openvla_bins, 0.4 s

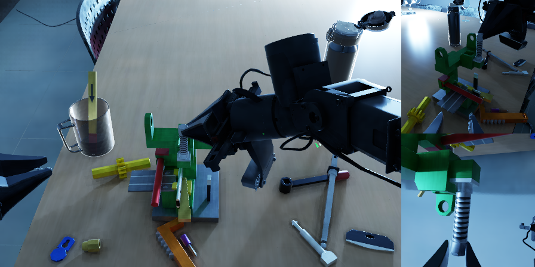R -13 -6 611, -79 12 60, -42 61 -67, 13. L -217 47 564, 85 -25 46, 51 60 -62, 21. Camera 600, 0 -76 -65

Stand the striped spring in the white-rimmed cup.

128 128 128 128 128 128 0 128 128 128 128 128 128 60
